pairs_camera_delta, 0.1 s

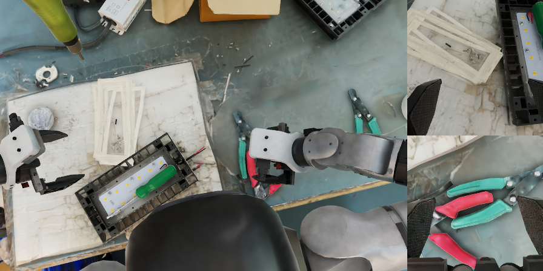R 105 43 616, -53 12 84, 13 -97 22, 72. L -239 36 575, 68 -14 72, 48 83 -29, 82. Camera 663, 0 -21 -98

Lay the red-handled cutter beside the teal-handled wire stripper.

R: position x=+6 y=+3 z=-1 rotation rx=+1.1 ry=-1.4 rz=-10.9 grip=-1 | L: position x=+0 y=+0 z=+0 rotation rx=+0.1 ry=+0.1 rz=+0.1 grip=+1
